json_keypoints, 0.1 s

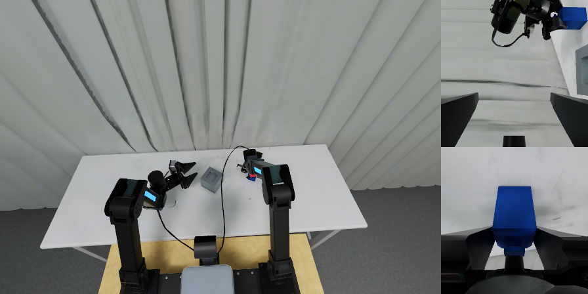R 497 -251 55, 44 -22 -87, 44 90 -1, 46. L 426 59 209, 53 -85 -1, -2 0 -100, 84. Camera -97 -37 1002, 64 -3 -77, -5 -100 0
{"right": {"points": [443.9, -224.6, 159.5, 482.9, -280.6, 55.5, 511.5, -221.5, 55.1]}, "left": {"points": [362.9, 160.5, 210.7, 425.2, 58.6, 157.5, 427.0, 58.5, 261.3]}}

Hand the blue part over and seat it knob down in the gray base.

{"right": {"points": [442.4, -226.9, 164.2, 484.3, -274.4, 59.0, 507.1, -227.1, 59.8]}, "left": {"points": [362.9, 160.5, 210.7, 425.2, 58.6, 157.5, 427.1, 58.5, 261.3]}}
